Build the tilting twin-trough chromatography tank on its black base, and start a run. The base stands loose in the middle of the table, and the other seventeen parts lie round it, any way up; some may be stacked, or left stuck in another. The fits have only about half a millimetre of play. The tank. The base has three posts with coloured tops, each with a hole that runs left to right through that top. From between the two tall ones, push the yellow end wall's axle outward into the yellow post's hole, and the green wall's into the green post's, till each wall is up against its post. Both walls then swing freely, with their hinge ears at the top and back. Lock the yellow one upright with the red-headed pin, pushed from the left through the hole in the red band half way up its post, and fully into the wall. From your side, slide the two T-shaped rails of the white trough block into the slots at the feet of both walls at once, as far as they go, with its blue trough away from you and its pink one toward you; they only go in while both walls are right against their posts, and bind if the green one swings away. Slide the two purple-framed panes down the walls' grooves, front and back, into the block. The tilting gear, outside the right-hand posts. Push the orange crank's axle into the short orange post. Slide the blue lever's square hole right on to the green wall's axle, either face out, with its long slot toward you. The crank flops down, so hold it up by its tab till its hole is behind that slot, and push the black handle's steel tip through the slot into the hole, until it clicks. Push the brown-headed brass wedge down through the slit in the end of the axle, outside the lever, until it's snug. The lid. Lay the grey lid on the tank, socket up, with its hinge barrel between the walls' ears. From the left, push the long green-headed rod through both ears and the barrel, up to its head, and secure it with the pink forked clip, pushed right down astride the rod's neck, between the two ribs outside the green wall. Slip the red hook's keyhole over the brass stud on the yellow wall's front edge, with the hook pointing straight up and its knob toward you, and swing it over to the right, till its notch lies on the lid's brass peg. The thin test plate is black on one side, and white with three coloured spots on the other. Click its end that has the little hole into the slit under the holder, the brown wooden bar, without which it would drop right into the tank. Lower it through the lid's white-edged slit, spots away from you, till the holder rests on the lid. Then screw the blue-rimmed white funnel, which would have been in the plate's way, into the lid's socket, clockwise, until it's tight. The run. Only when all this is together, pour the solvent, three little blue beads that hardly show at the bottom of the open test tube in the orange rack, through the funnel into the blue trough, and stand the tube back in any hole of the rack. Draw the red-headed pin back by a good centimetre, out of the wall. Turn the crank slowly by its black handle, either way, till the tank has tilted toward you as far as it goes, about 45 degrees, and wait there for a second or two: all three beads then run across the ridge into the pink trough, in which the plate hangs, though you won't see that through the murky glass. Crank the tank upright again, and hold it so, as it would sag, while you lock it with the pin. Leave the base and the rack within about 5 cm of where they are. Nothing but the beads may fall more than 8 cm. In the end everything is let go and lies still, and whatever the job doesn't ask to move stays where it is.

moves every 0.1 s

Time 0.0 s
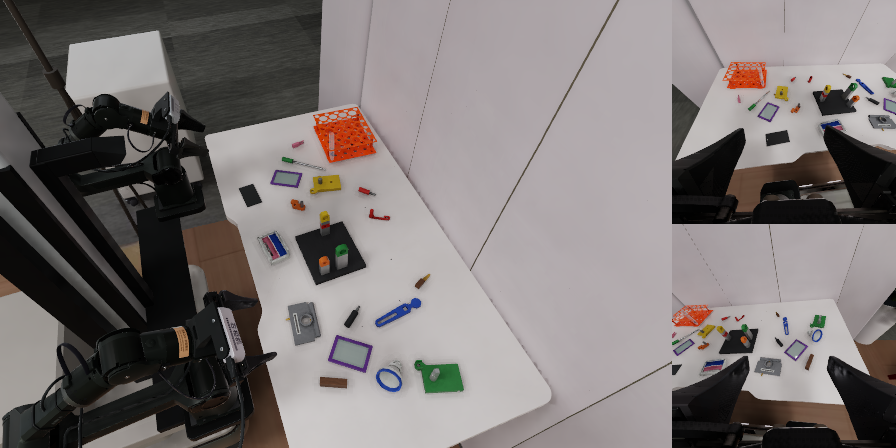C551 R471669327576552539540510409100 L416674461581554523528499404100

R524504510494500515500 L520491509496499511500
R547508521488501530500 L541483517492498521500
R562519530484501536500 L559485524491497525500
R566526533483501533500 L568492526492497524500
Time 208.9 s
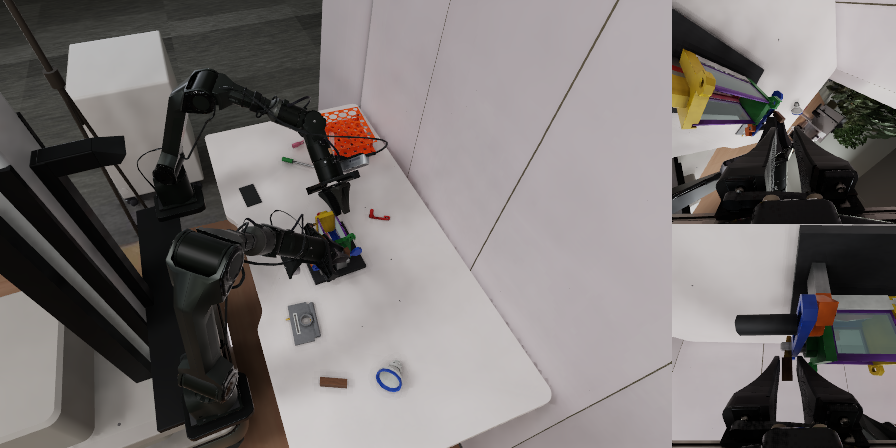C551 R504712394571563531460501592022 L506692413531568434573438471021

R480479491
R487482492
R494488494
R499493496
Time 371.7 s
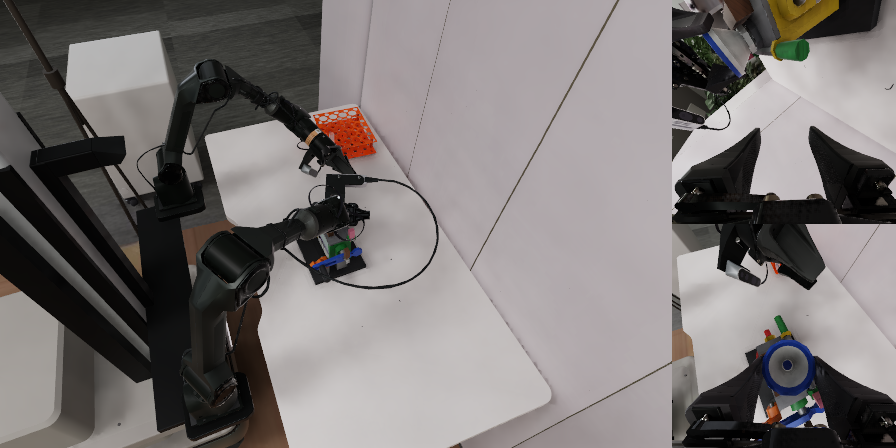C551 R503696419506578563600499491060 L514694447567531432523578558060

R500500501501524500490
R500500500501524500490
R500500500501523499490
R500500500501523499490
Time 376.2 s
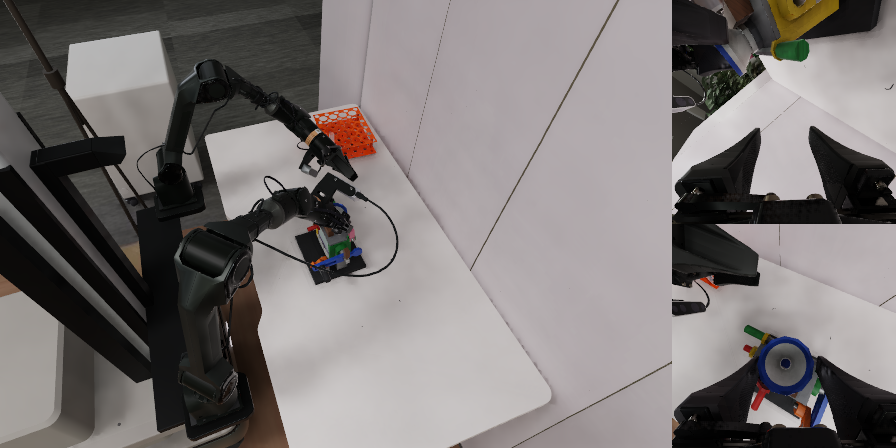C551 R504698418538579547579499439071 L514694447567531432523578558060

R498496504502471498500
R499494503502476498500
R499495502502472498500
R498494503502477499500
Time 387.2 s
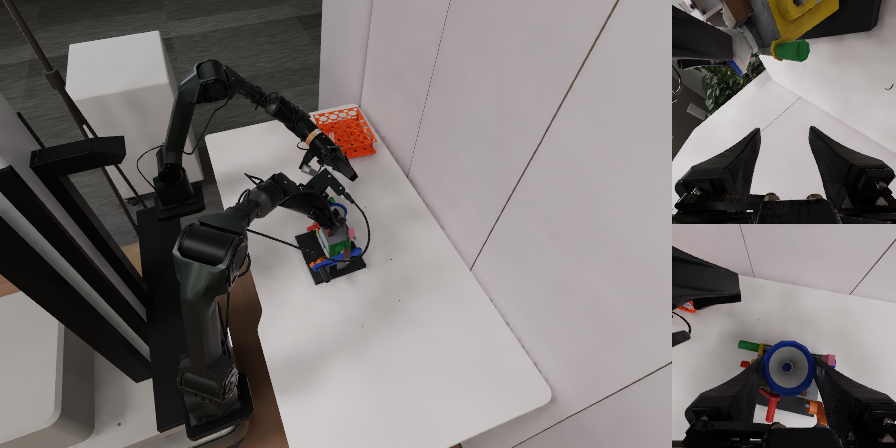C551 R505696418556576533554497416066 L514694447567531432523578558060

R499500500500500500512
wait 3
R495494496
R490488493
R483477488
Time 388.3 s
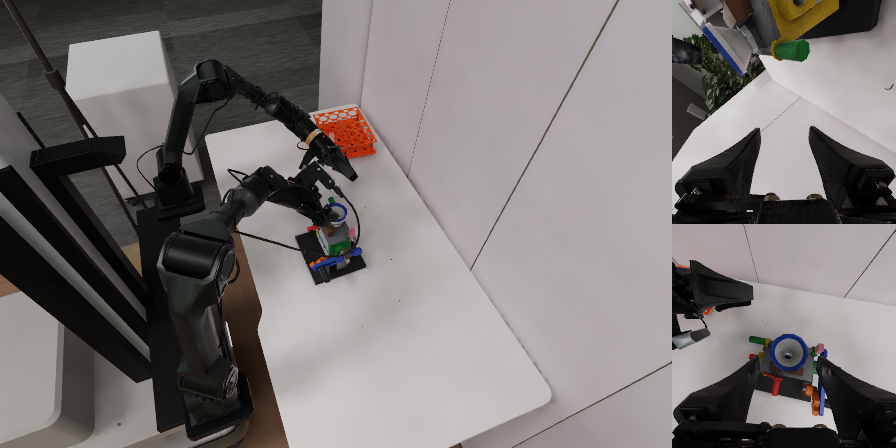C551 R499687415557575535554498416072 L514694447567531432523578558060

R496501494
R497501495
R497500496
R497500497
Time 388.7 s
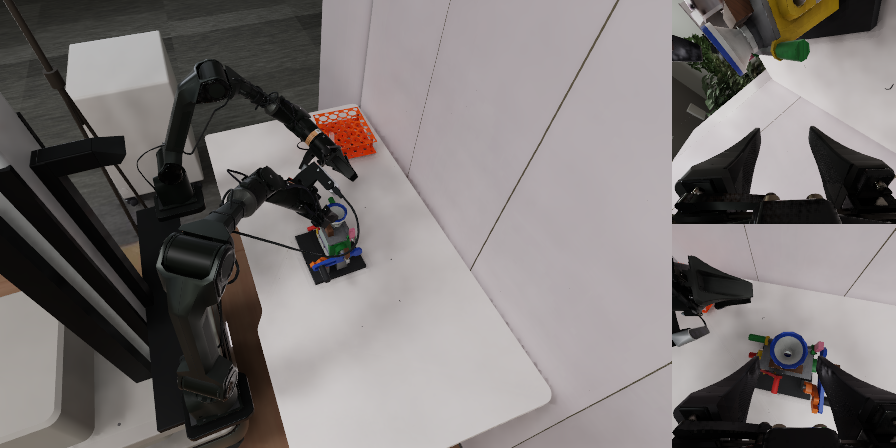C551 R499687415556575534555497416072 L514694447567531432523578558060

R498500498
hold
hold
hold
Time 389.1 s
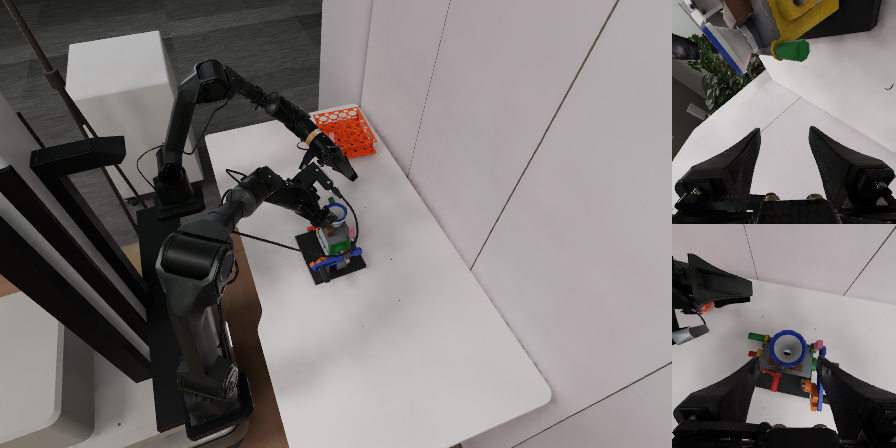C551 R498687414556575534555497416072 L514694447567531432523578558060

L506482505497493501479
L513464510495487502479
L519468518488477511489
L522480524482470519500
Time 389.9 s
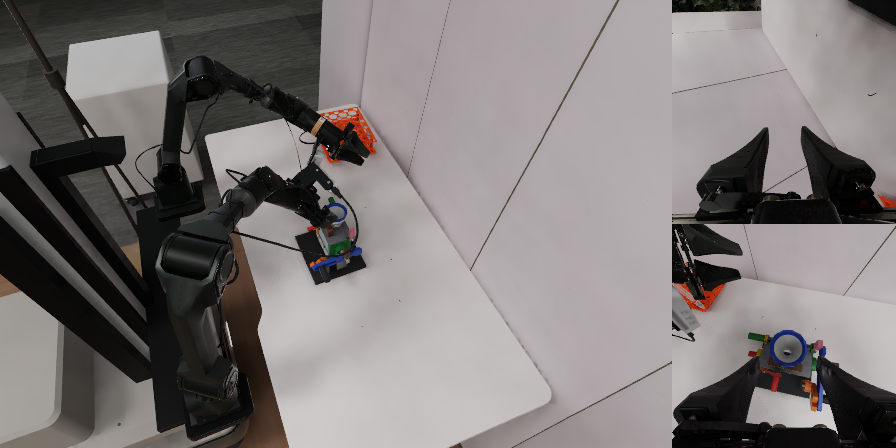C551 R498687414556575534555497416072 L523689460584539462469592526040

L511504532471462518500
L509504532471461516500
L505504533470461513500
L503504533470460511500
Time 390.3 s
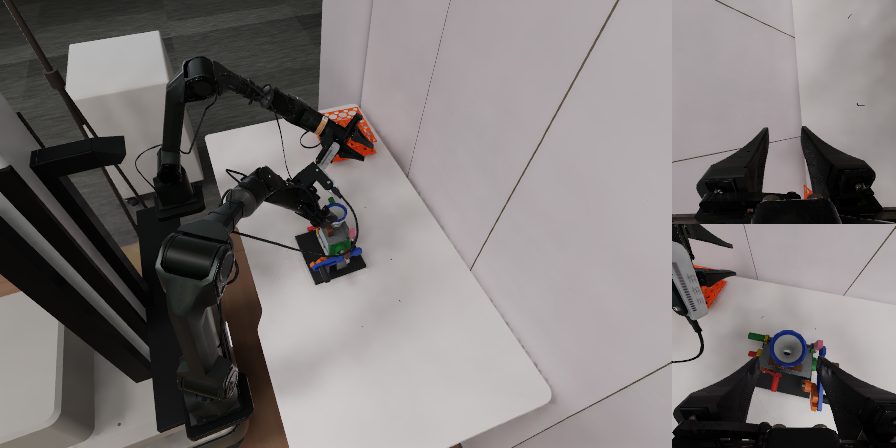C551 R498687414556575534555497416072 L525692470587547486451585480040

L499504533470459509500
L497504533470459508500
L494504533471458505500
L492504533471458503500
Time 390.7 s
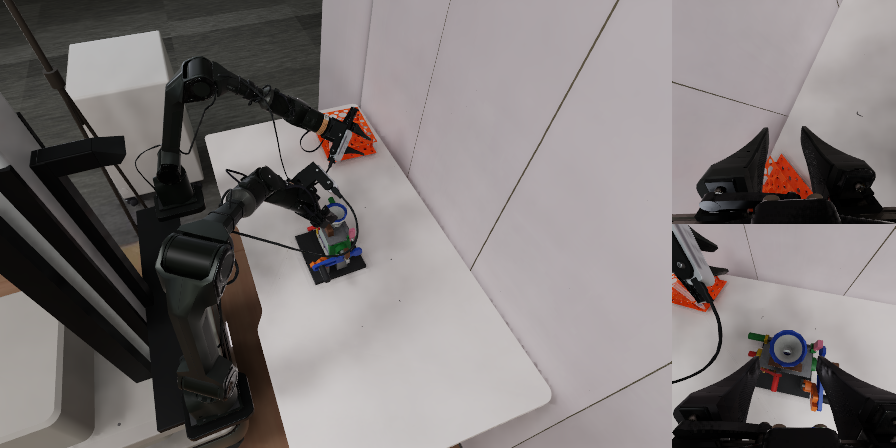C551 R498687414556575534555497416072 L524695479584554506460569439040

L488504531473458501500
L486503530472457499500
L483503529474456496500
L482503529475455494500
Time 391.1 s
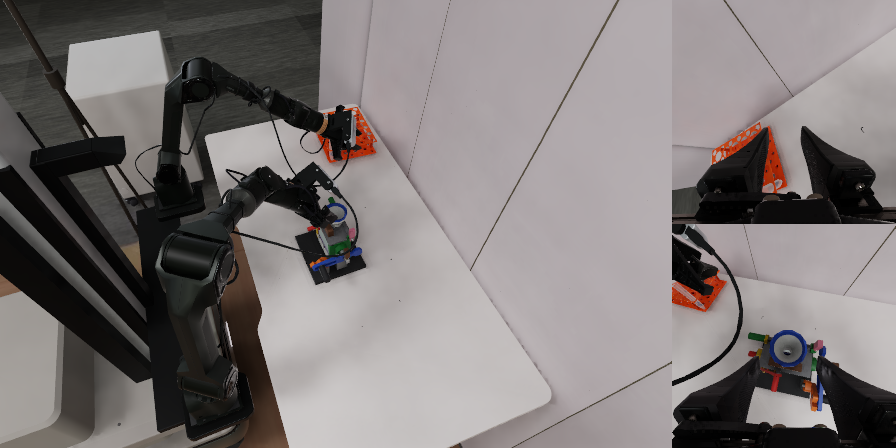C551 R498687414556575534555497416072 L520698488575560527496545411040

L479503528478455493500
L475505527479455493500
L471507525480454491500
L469507525481454490500
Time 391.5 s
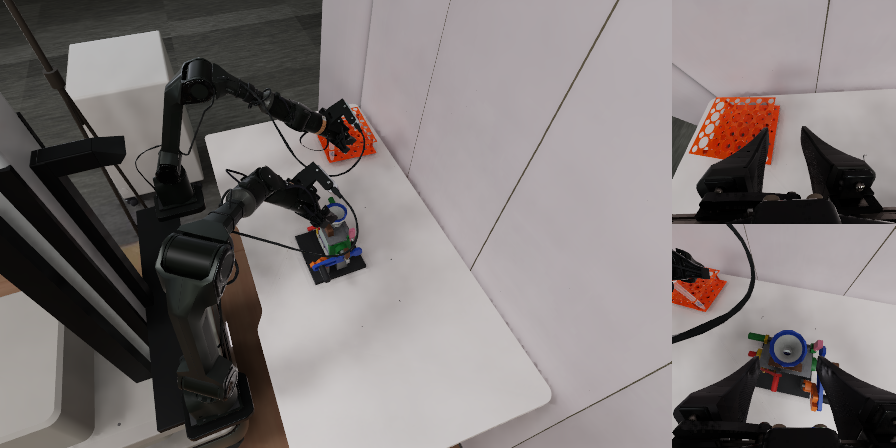C551 R498687414556575534555497416072 L514699496562564546544521413040

L466509523483453489500
L463513521485454489500
L462530516489459495500
L462548512492466502500
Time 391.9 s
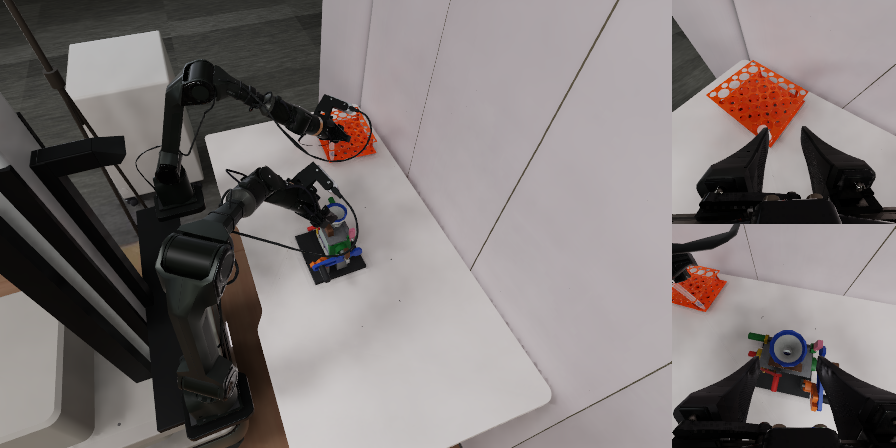C551 R498687414556575534555497416072 L503704503540567562585499447040

L472541506495480506500
L482525502498490505500
L491509501500496503500
L495503501
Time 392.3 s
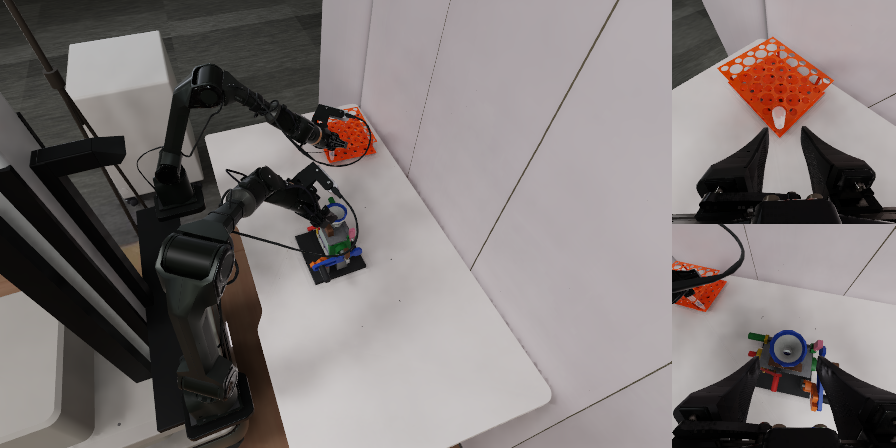C551 R498687414556575534555497416072 L498711504530571563591499458040

L495503501501499502500
L495503500
L496503500
L497503500
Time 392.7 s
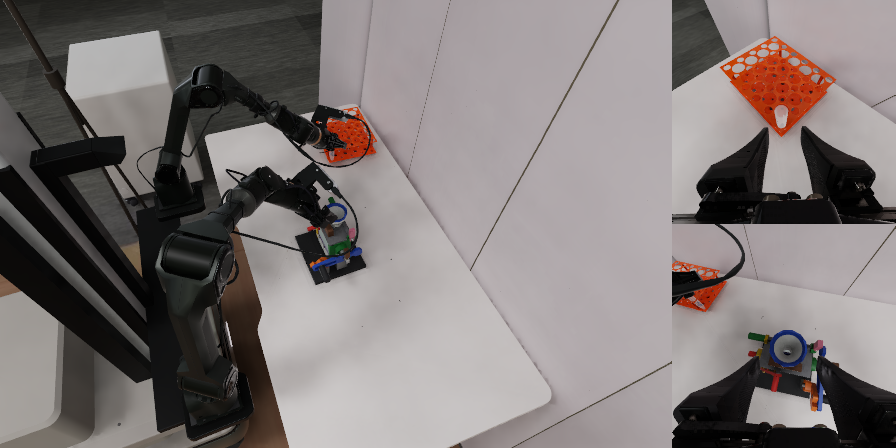C551 R498687414556575534555497416072 L497712504529571564591501458040

L498502500
L499501500
hold
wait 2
L502505507
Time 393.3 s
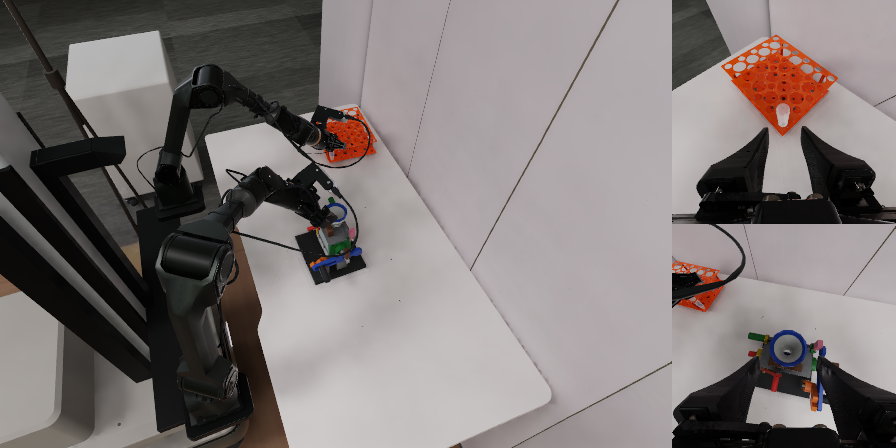C551 R498687414556575534555497416072 L497712504528571564591501459040

L504509511501500500500
L505511514
L507509514
L508505512
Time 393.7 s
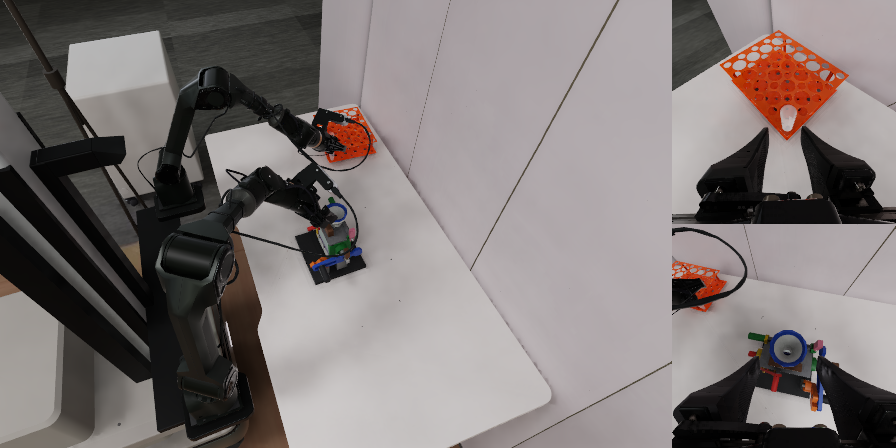C551 R498687414556575534555497416072 L497717507526571565591504459040

L508502507
L508501506
L508502506
L508503507
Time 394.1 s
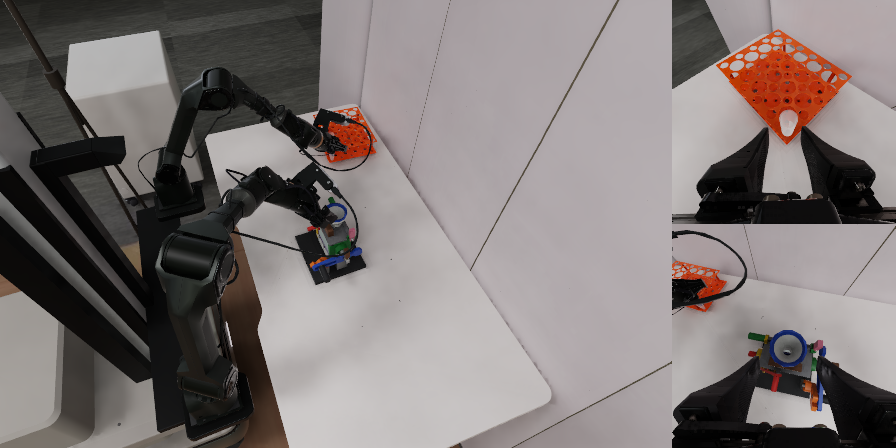C551 R498687414556575534555497416072 L498718509527571565591504459040

L508503508
L507502507
L506500505
L506498503
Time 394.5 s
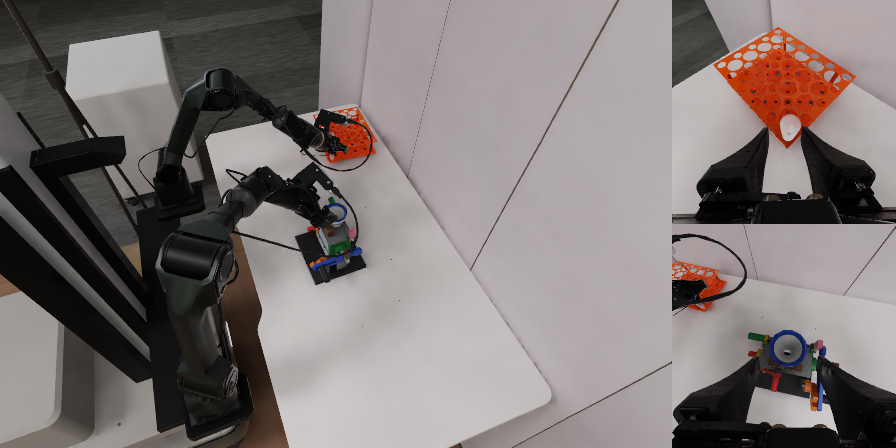C551 R498687414556575534555497416072 L498720511527571565591504459040

L506497502
L505497502
L504498501
L502499501
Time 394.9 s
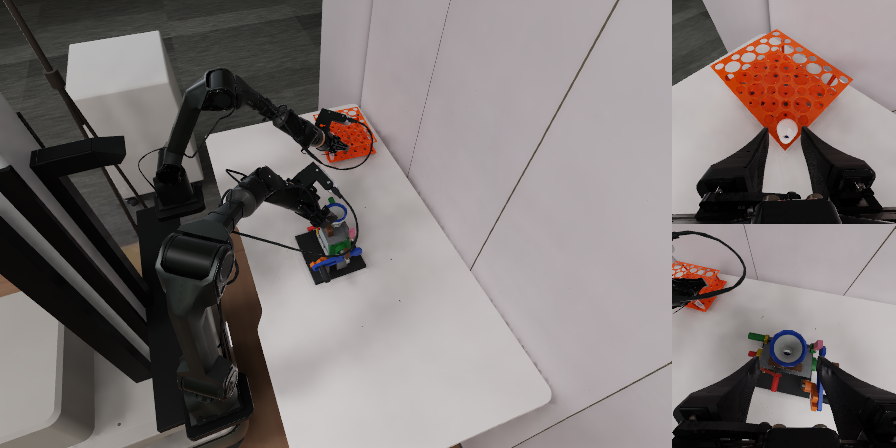C551 R498687414556575534555497416072 L499720511528571565591502458040

hold
hold
L500499500501500500460
L500499500501500501460
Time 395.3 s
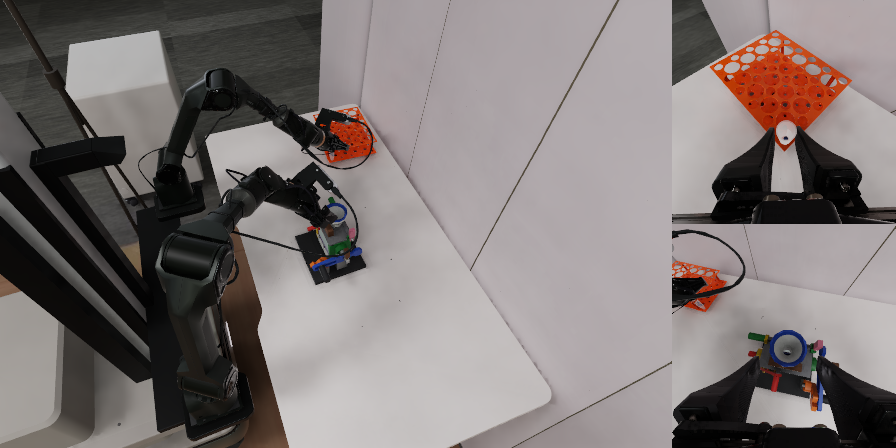C551 R498687414556575534555497416072 L500719511528571565591502458021

L500500500500500501475
L499500500500500501484
L499500500500500501485
L499501500500499500485
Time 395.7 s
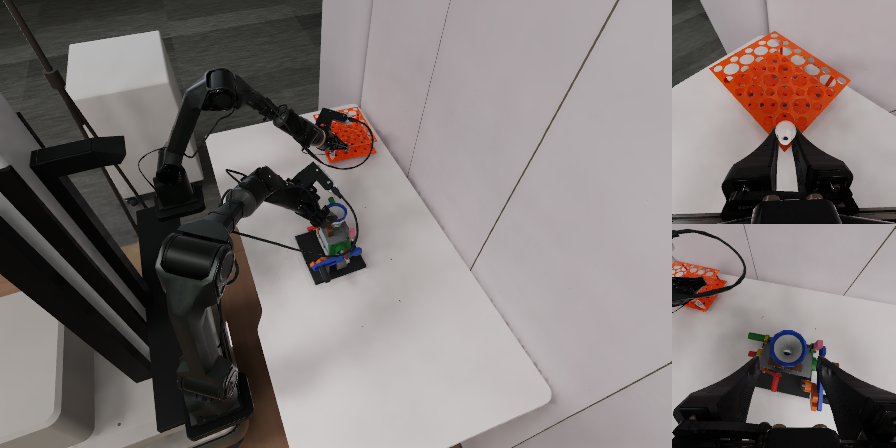C551 R498687414556575534555497416072 L500719511529571565591502458016

L499500500
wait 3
R513493478498501502500 L499492500
R527485456496501504500 L499483500
R534485436494501506500 L499475501
R534489427492500508500 L500468501
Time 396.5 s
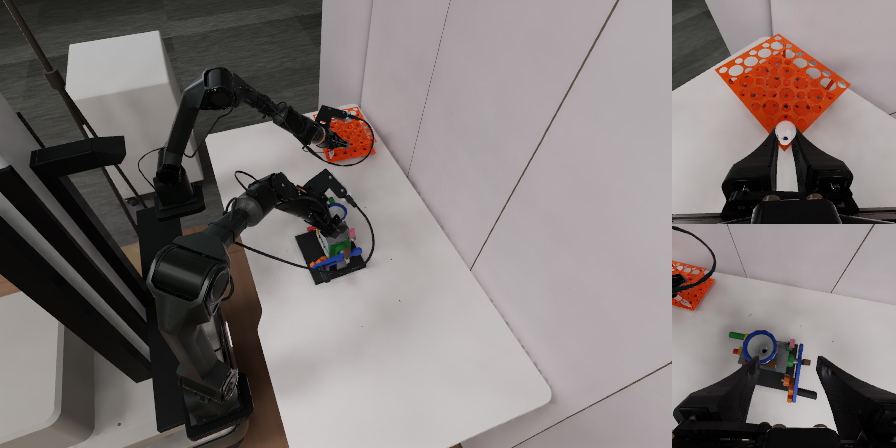C551 R505683400553579530554496416072 L499716511527571565591502460016

R525500423492497509500 L500460500
R518506423492495511500 L500455499
R508517425493493513500 L500457499
R501524428495492514500 L500462500
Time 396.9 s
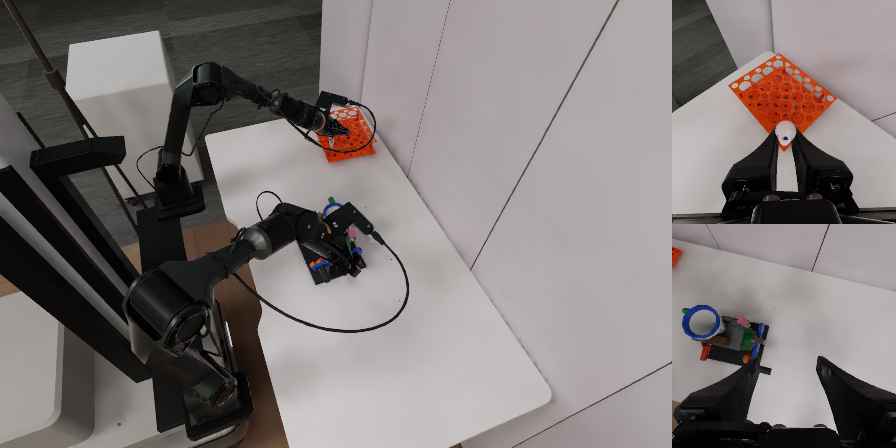C551 R512684377543587525556495417072 L499705512527571565591502460016

R498519453497493510500 L504462494499501496490
R498510478499496505500 L507460488497500493490
R500501496 L514452471492498486490
R502498499 L520447455487497481490
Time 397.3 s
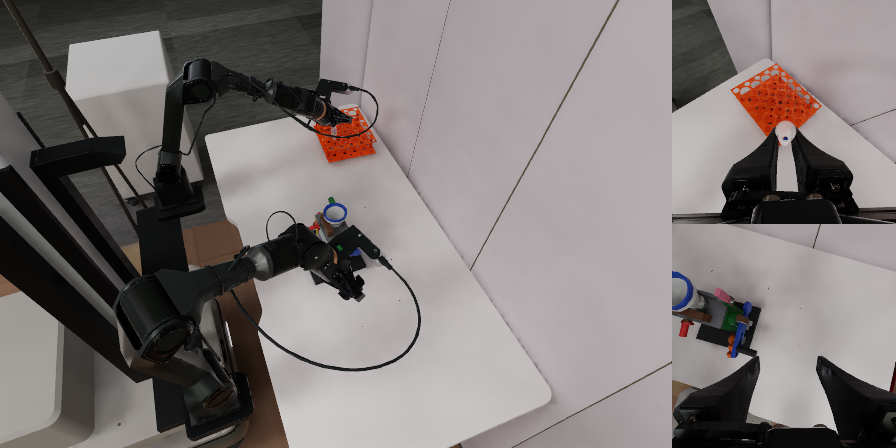C551 R511690366534591524561498421072 L502692507531572562592493462016

L522450440482497479490
L521455433478497480490
L518465428476498483490
L515471425474499486490
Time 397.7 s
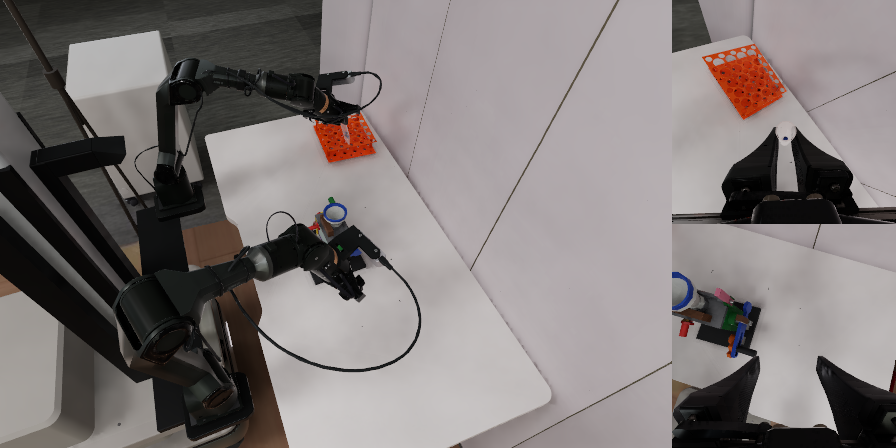C551 R511689366534591524561498421072 L508680489542576549591470470016

L511480422474500490490
L510485421473501493490
L506491420474502497490
L504495419474503499490
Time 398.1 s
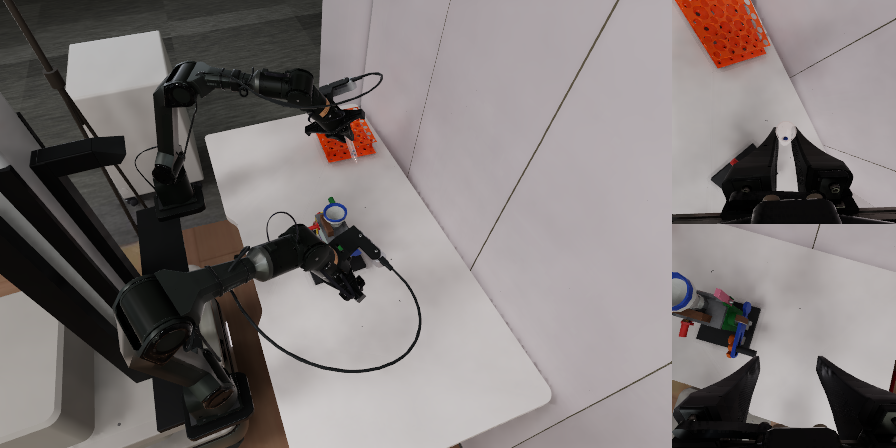C551 R511689365534591524561498421072 L511675461548585523588455484016

L501504419475504503490
L498511420476505505490
L494516421478505508490
L492518422478505510490
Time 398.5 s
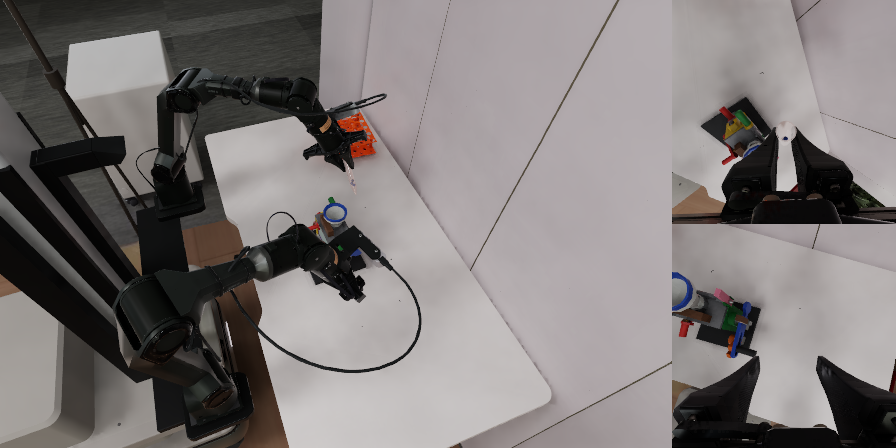C551 R511689365534591524561498421072 L510678436542591498590458492016

L489522423480505512490
L486525425481505513490
L483532429483504516490
L481538434485504518490
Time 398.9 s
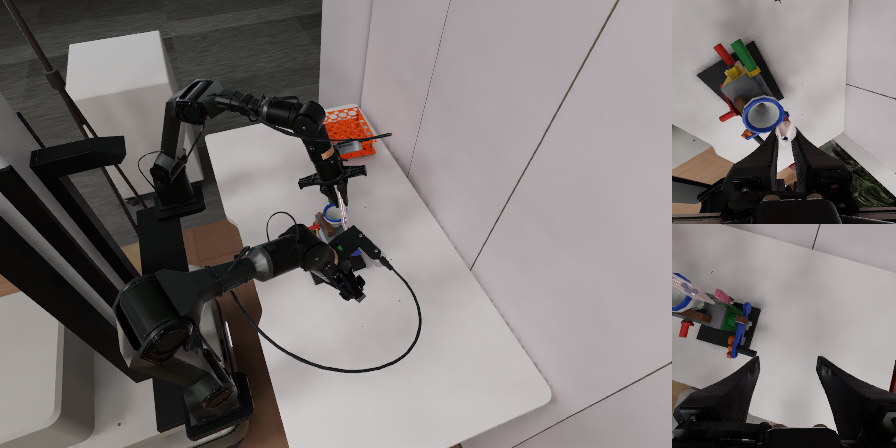C551 R511689365534591524561498421072 L506686415529594480595470494016

L487527457490503512490
L493514478495501506490
L499502492
L501498497
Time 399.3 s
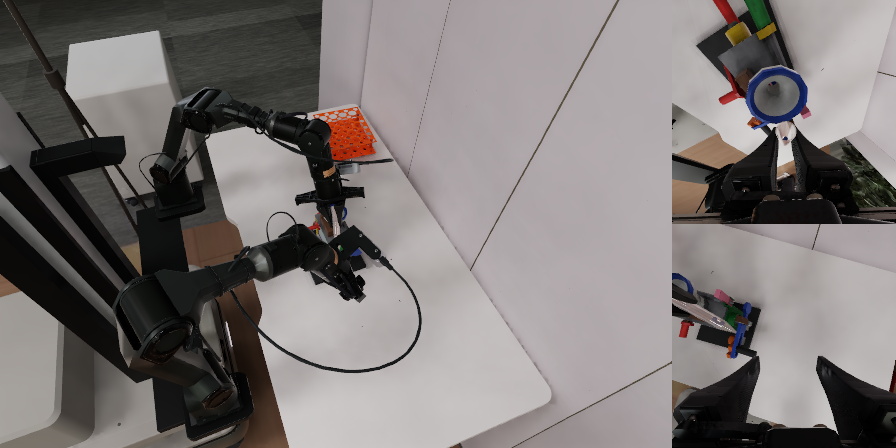C551 R511689365534591524561498421072 L503693405517595472598481495016

L501498497
L501498497
L501498498
L501498498
L501498499
L502498499
L501499500
L501499500
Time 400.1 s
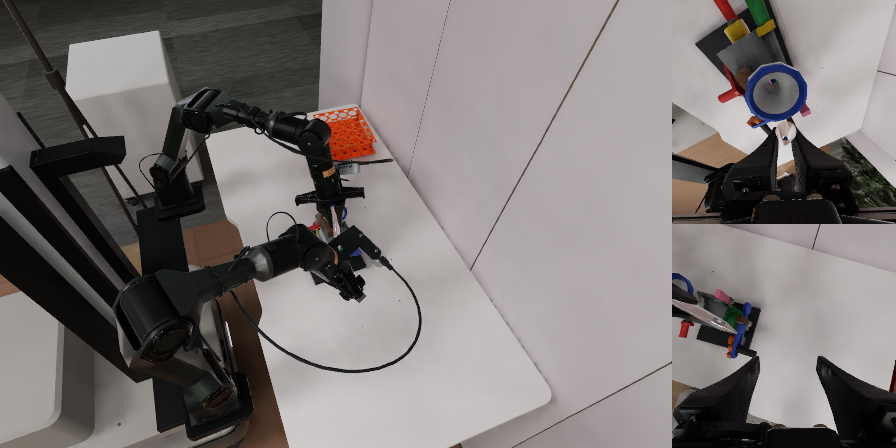C551 R511689365534591524561498421072 L503693404518594472598480495016

hold
hold
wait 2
L501499500493500499490
L502498500486500498490
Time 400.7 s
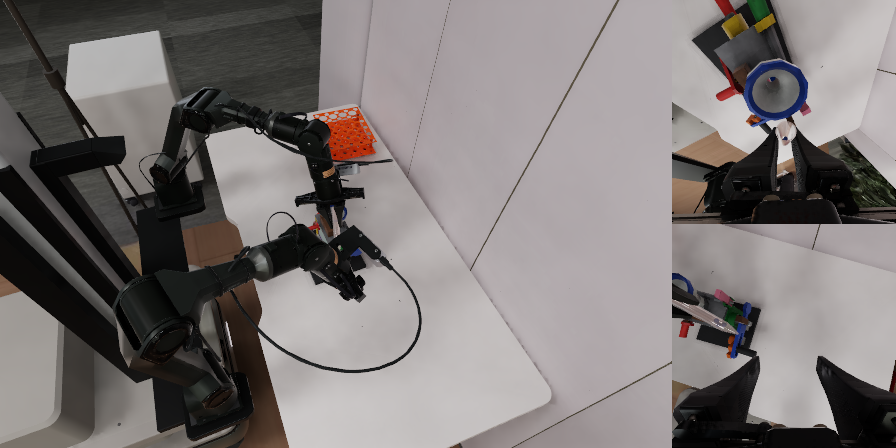C551 R511689365534591524561498421072 L503693404518593468598480496016

L503497499480501497490
L504496501479501496490
L503495500479501496490
L502495499480501497490
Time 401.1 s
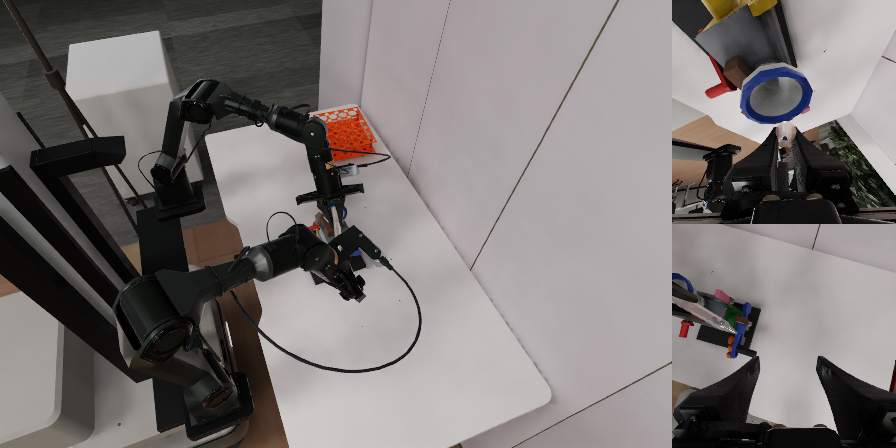C551 R511689365534591524561498421072 L503693404520583448597477501016

L501495499483501497490
L501496499486501497490
L501496500487500498490
L501497500487500498490
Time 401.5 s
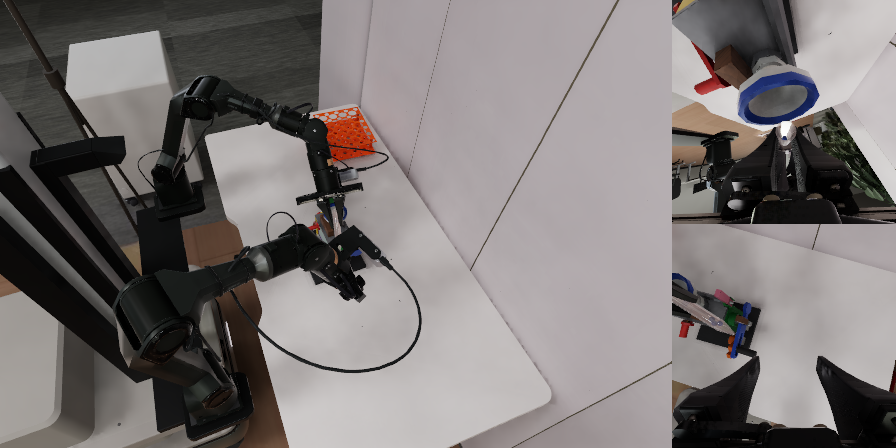C551 R511689365534591524561498421072 L503693403521574436597476504016

L500496501487501498490
L500495501487501498490
L500495502487501498490
L500496501487501499490
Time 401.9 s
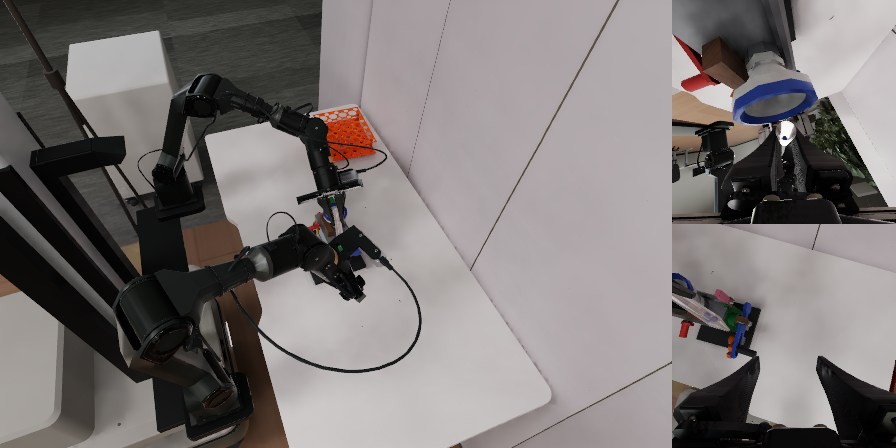C551 R511689365534591524561498421072 L504691404524563426596474509016

L499496501487501499490
L497498500487502500490
L496500500487502500490
L496500501487502500490
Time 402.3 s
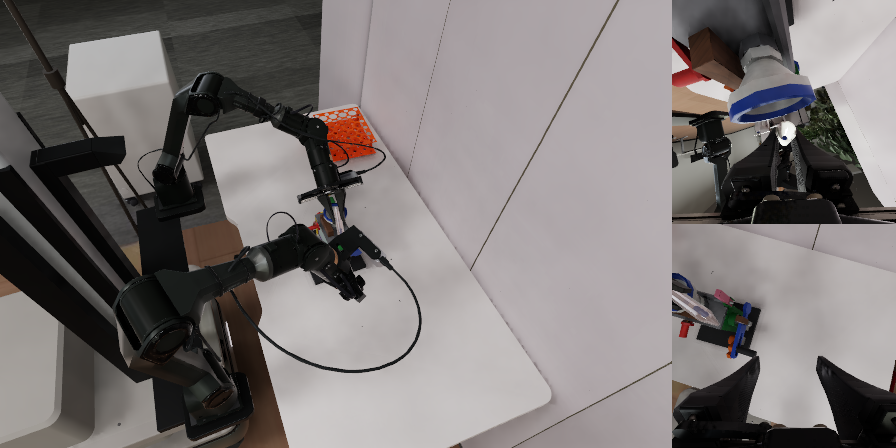C551 R511689365534591524561498421072 L504689404525553419596474513016

L497500501486502500490
L497499501486502500490
L497500501490502500490
L496501500495502501490
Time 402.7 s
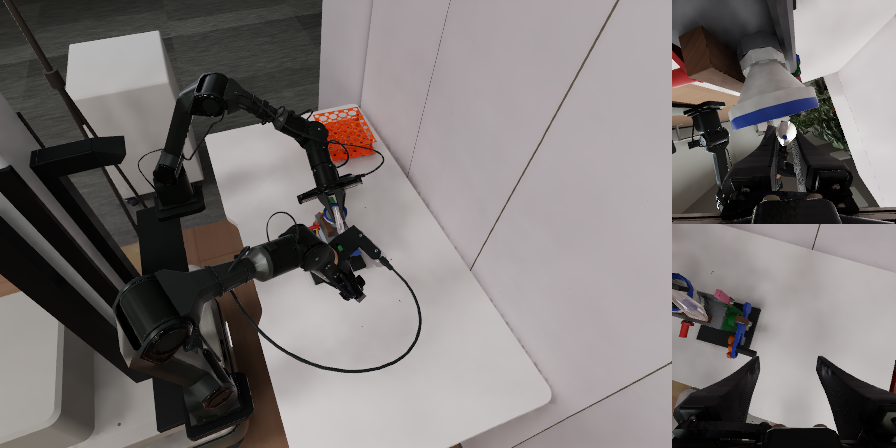C551 R511689365534591524561498421072 L504689405526542413595475516016

L497502500497502501490
L497502500498502501490
L497502500498502501490
L497501499
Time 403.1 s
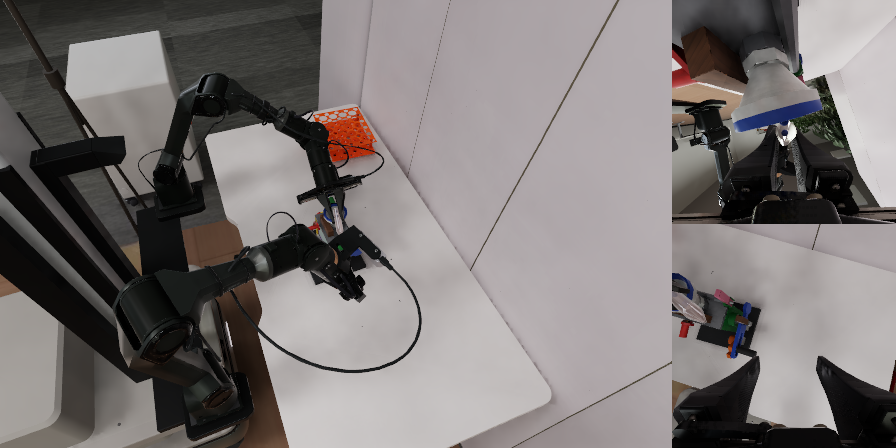C551 R511689365534591524561498421072 L504689405525541412596475515016

hold
hold
hold
hold
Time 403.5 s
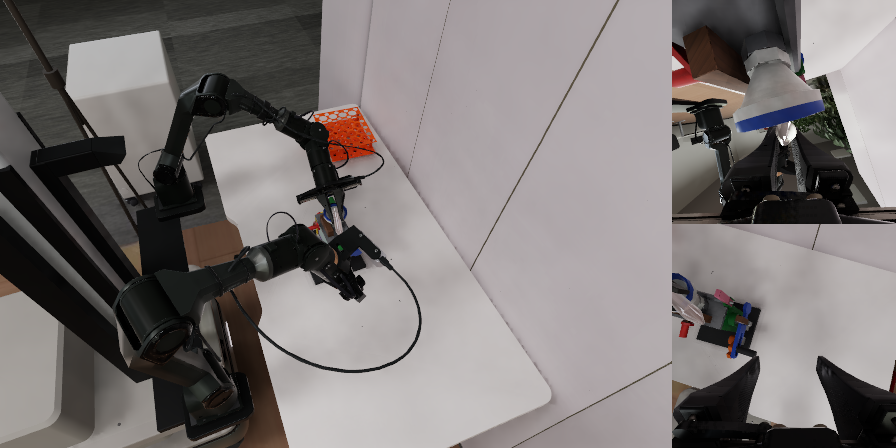C551 R511689365534591524561498421072 L503689405524541412596476515016

hold
hold
hold
hold
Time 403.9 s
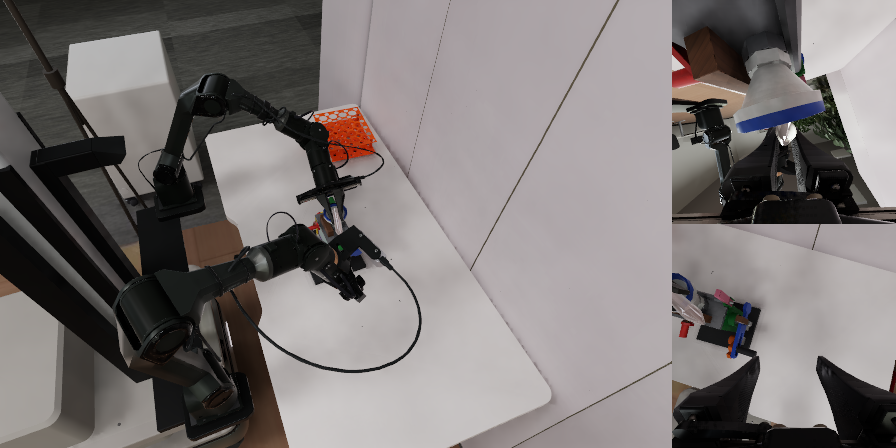C551 R511689365534591524561498421072 L503689405524541412596476515016

hold
hold
L500503499513500501490
L500506497525500502490
L502506498535499503490
